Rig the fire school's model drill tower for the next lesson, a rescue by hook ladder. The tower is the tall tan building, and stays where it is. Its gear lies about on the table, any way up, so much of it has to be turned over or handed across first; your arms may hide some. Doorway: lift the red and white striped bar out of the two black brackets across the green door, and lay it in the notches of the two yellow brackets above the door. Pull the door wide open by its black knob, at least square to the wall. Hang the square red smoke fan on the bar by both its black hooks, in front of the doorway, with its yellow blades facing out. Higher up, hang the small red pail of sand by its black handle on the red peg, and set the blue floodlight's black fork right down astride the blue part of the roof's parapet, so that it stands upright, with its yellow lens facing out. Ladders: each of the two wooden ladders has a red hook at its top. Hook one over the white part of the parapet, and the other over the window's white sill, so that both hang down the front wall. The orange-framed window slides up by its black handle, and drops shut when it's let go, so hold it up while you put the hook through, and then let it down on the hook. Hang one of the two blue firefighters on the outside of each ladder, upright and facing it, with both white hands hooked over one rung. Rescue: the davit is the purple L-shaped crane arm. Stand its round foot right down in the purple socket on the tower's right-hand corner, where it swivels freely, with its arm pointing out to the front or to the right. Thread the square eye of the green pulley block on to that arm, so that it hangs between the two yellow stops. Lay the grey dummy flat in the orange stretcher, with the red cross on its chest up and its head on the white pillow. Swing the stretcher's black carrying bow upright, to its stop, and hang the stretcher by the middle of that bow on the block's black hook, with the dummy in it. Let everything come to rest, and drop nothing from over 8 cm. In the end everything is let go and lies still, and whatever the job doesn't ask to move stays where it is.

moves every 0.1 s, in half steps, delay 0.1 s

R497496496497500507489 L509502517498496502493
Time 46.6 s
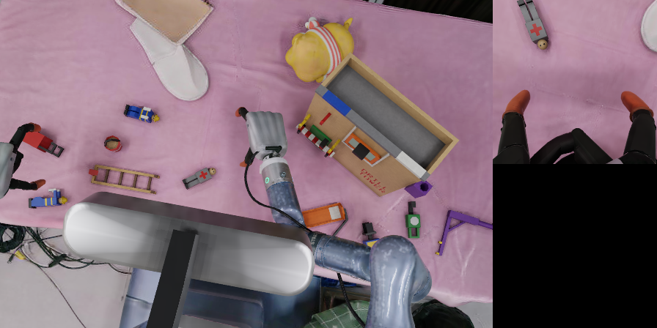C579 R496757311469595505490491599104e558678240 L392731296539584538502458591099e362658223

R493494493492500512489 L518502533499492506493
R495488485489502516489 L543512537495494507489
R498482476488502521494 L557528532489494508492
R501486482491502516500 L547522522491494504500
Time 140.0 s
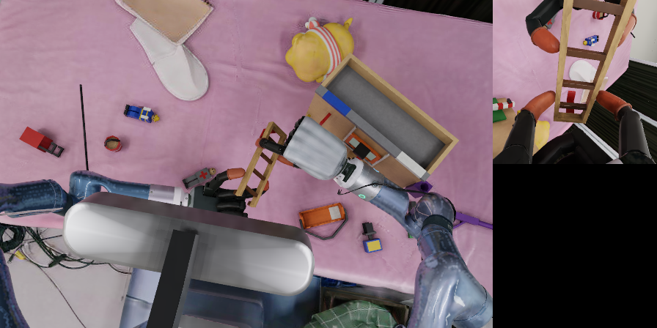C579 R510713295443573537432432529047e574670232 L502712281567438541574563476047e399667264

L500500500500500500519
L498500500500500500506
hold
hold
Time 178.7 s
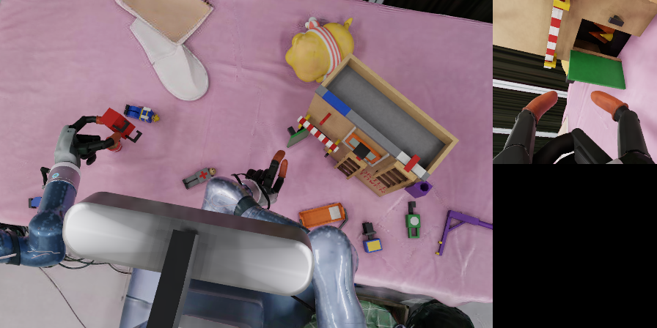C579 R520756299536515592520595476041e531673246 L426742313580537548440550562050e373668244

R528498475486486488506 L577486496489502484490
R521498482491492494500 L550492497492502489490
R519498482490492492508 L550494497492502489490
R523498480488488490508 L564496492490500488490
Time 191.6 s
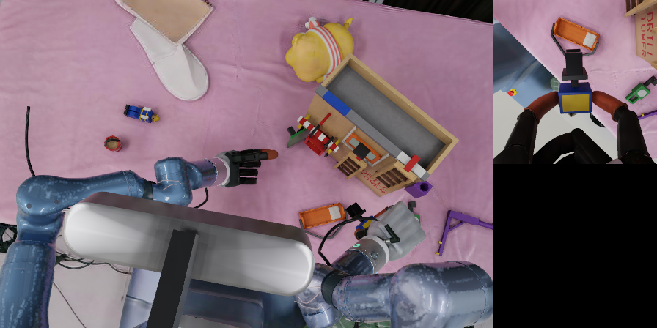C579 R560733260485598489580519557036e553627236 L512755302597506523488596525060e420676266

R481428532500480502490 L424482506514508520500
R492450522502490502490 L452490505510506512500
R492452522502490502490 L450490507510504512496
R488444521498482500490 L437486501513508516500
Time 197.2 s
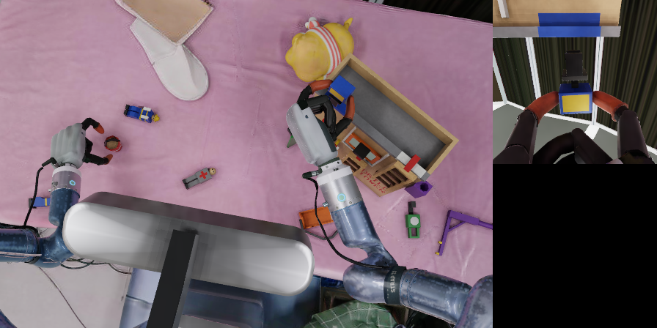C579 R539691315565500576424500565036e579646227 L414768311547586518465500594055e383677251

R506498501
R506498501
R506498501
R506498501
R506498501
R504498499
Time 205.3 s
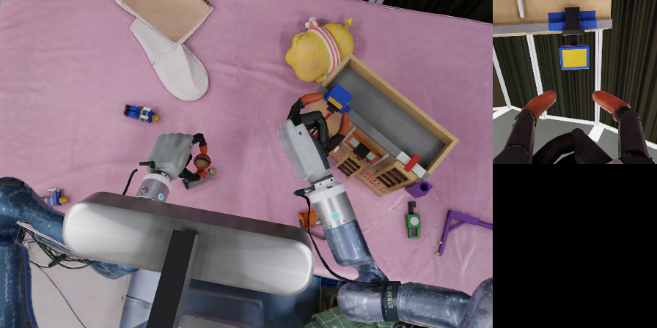C579 R535689308564504577423495564044e580647226 L475753297549587493511502599033e409675265

L575502478502514498490
L546500487500510498490
L545502488500510498490
L556506486502512500490
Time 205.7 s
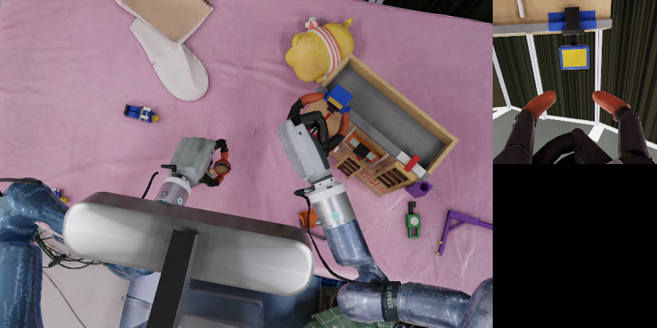C579 R535689308564504577423495564044e580647226 L486754294549587490519501598033e415677265

L575508478502516500490
L545504488500510500490
L544508486500510498490
L556514486502512500490
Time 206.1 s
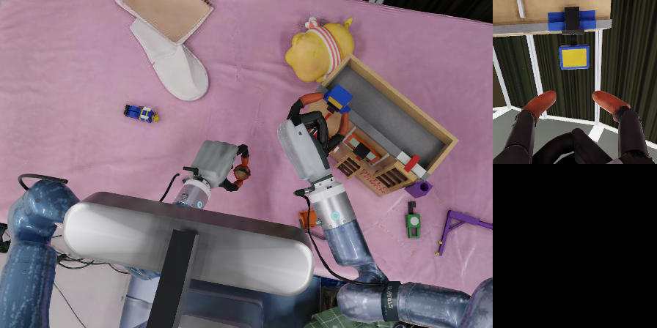C579 R535689308564504577423495564044e580647226 L497755291548587487527500596033e422679265

L573516476502518498490
L544508486502512498490
L538520487502510498490
L545532488502512500490
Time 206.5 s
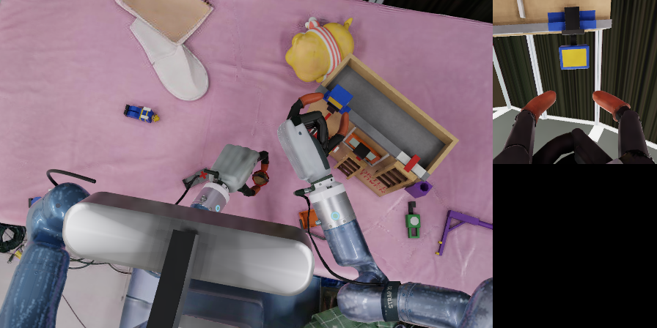C579 R535689308564504577423495564044e580647226 L508758288548586484535498594033e428682264

L549536481502516500490
L531520490502510500490
L511524494
L504530497
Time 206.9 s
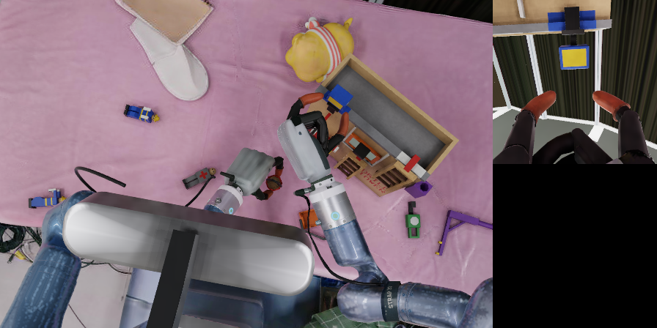C579 R535689308564504577423495564044e580647226 L515764286547586482542497591033e433685262

L501532496500504500490
L501526496
L500520498
L499512496
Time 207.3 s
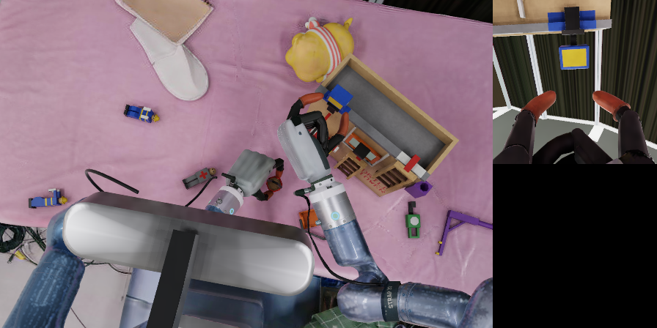C579 R535689308564504577423495564044e580647226 L515769286547586482543496590033e434688260

L500510498
L500512500e512500498
L500514498e512498498
L500512498
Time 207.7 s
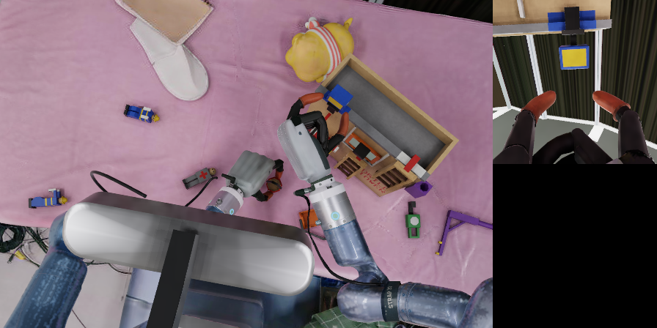C579 R535689308564504577423495564044e580647226 L515771286547586481543496590033e435689259

L502512498
L502510498
L499506496
hold
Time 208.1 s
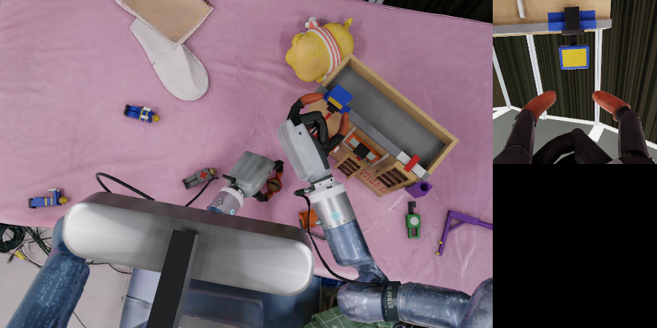C579 R535689308564504577423495564044e580647227 L516773286547586481543496590033e436690258

hold
hold
R494514491498498500500 L500500498500500500519
R488528482496496501500 L500500500500500500519
R482552471494494501505 L492484503500500500516
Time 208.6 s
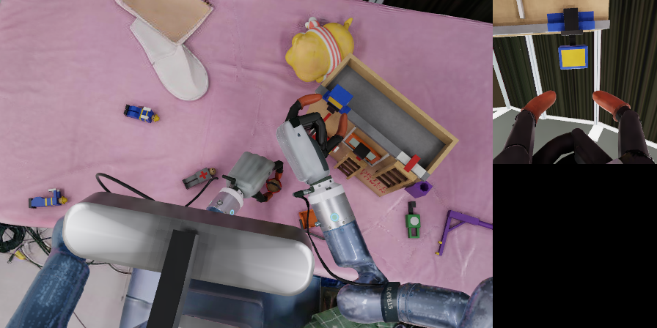C579 R534690307563504578422495563044e580648227 L515773286547586481543496590037e435690258

R480562467494494501505 L485470507500500500506
R487546476494496501500 L486476511
R488544478496498503505 L484474511
R482554471496496503500 L481466508
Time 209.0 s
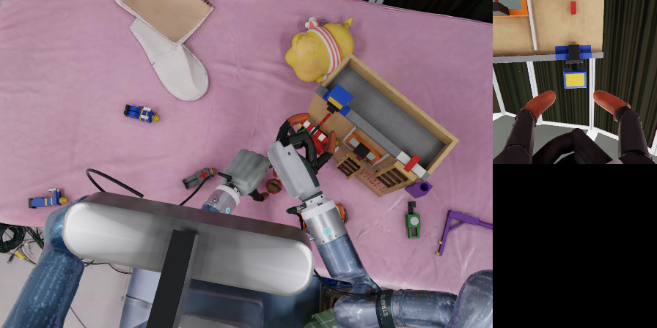C579 R530699302560507580420496560046e580656227 L513769286547586481543496590042e433687261

R479566465494496501500 L478460514
R482562467494496501500 L472462511
R479564465494496503500 L464464513
R479566465494496501500 L462466513
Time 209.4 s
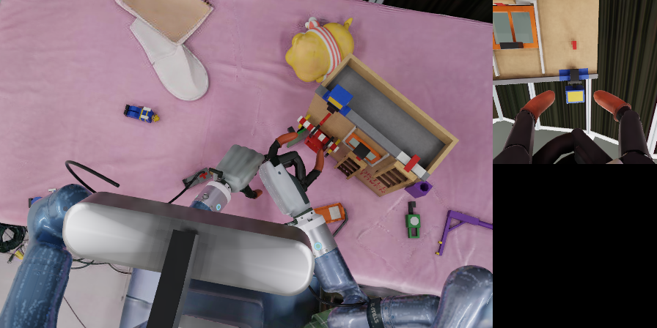C579 R527709296557509582418497558047e580665227 L509763287547586481543496590042e429682264

R477566466494494501505 L459468512
R477566466496494503505 L459470510
R480566467496496503500 L457472512
R480566467494496501500 L459472510
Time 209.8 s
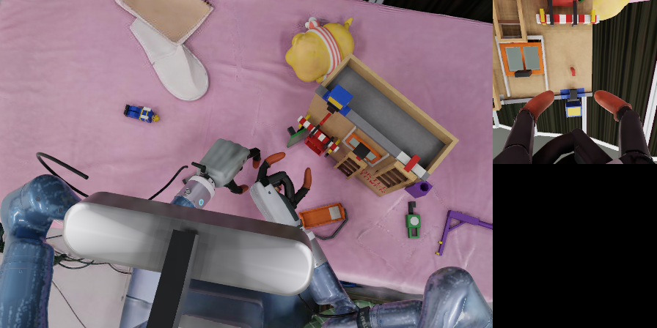C579 R522723289553513584416497554048e578678226 L500755289547586481543496590042e420674267

R478566468494496501500 L459474510
R478566468494496501500 L461476509
R478566468494494503500 L463478507
R480566469496494503500 L464480505
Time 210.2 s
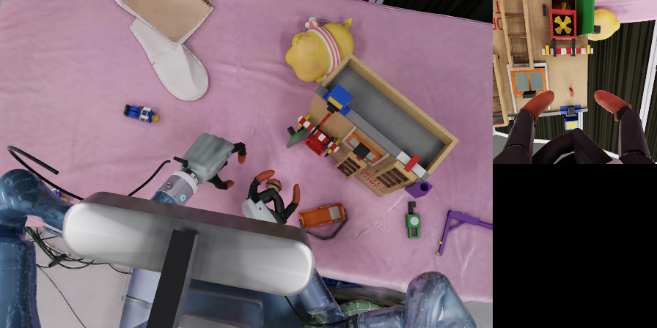C579 R517736283550516585414498551048e575688223 L492750291547586481543496590042e413668268

R482566469496496501500 L467482506
R480568471496496501500 L469484506
R479568473496494501500 L470486503
R481566473496494501500 L472488503
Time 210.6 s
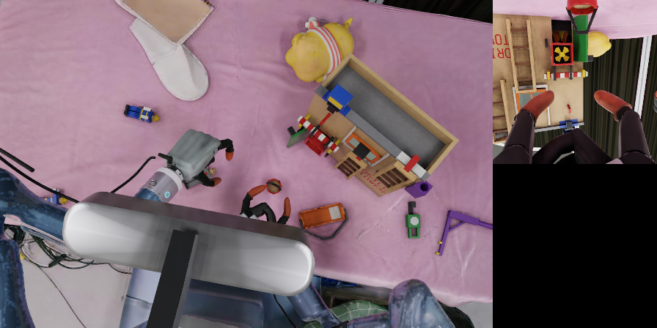C579 R514749277547519586412498548048e571697219 L486746292547586481543496590042e407664267

R482568477494494501500 L474488505
R482572481494494501500 L476488504
R485566484496494501500 L478488502
R490538490 L486494501
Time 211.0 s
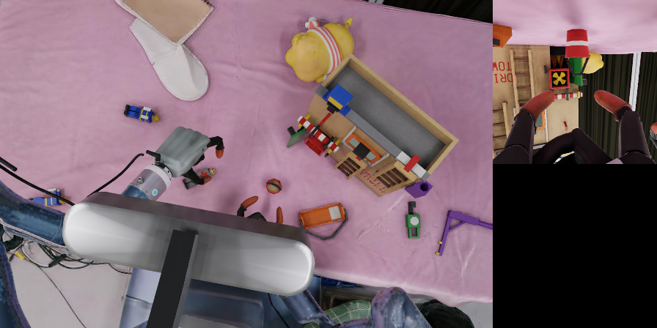C579 R510763273543524587410499544048e566704216 L481744293547586481543496590042e402660266

R499530504500496498500 L494498501
R505532513498496500500
R505532515
R500524512500496498500
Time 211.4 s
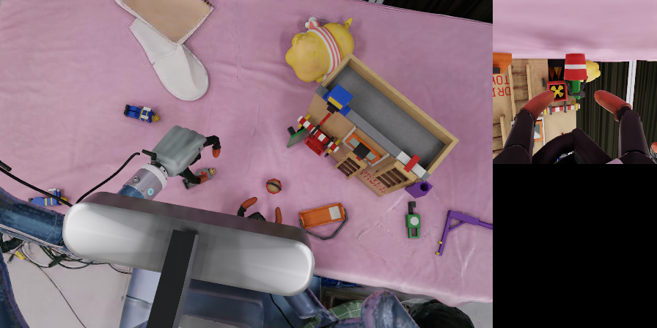C579 R511770274540525588409499542048e563707214 L479743293547586481543496590042e401659266

R499516504
R501508508
R502506510
R504504511
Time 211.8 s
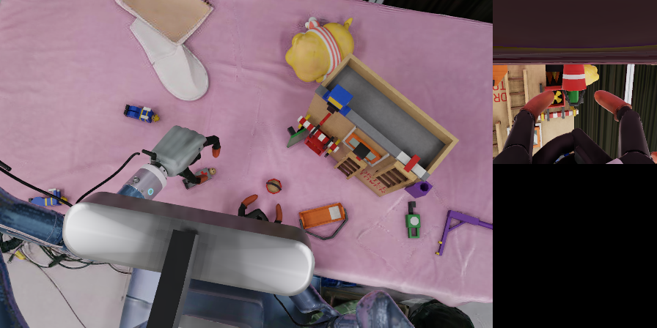C579 R511772276539525588409500541048e561708214 L479743293547586481543496590042e401659266

R504502509
R504502509
R504504509
R504504511
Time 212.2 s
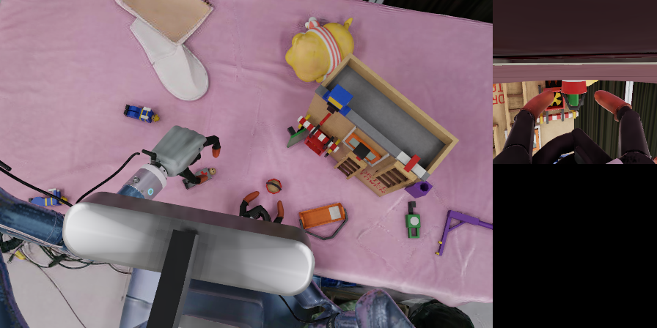C579 R512773278539525589409500540048e561707215 L479743293547586481543496590042e401659266

R501502506e504502491
Re506502491
hold
hold
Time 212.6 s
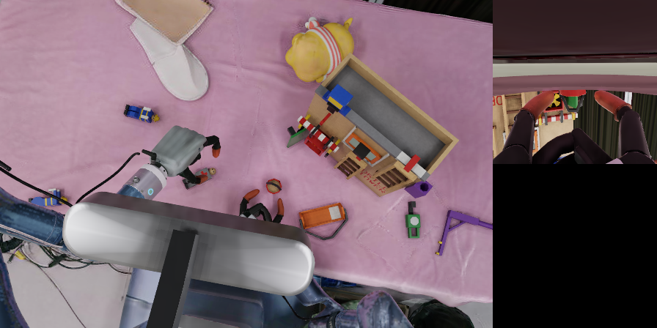C579 R512773279539525589408500540048e561708214 L479743293547586481543496590042e401659266

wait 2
R503502504500502500500
R506502509
R504504511498504502500
R504504509
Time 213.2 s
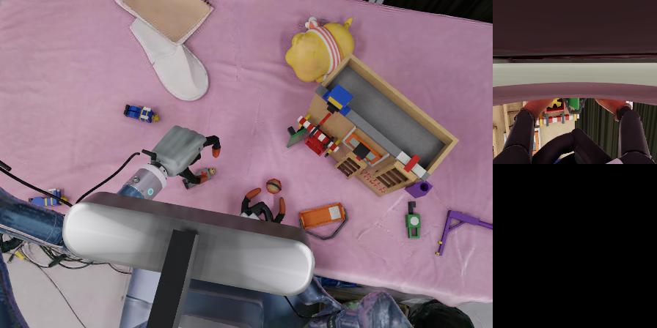C579 R513774280540525588409500541048e561708214 L479743293547586481543496590042e401659266

R502502510
R502502510500502500500
R499502508
R499502506
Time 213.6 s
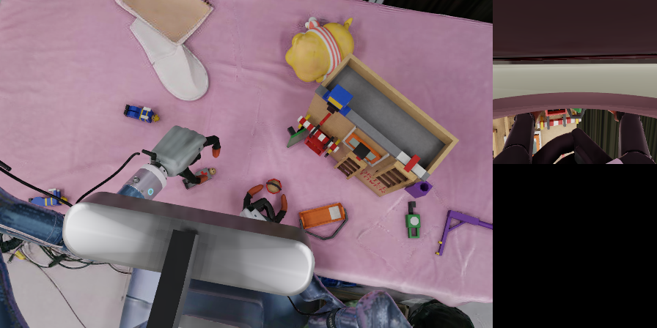C579 R514774282541525587410500543048e561708214 L479743293547586481543496590042e401659266

R501502508
R502502510
R499502508
R499502508
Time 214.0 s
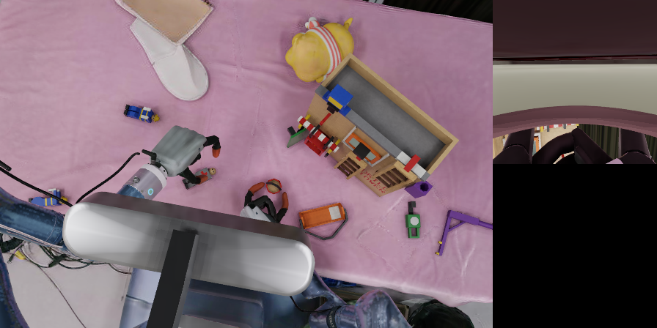C579 R515775284542525587410500543048e560708214 L479743293547586481543496590043e401659266

R501504508
R501502508
R497500505500500500460
R496500503500500500460e503502493
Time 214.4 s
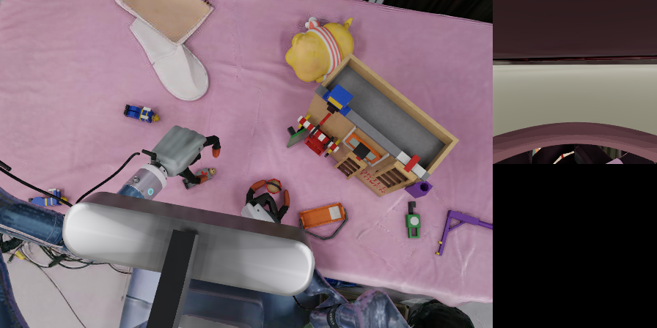C579 R516775285542525587410500543041e560708214 L479743293547586481543496590043e401659266

R496500501500500500472e504502491
R500502500500500500471
R500500500500500500471
hold
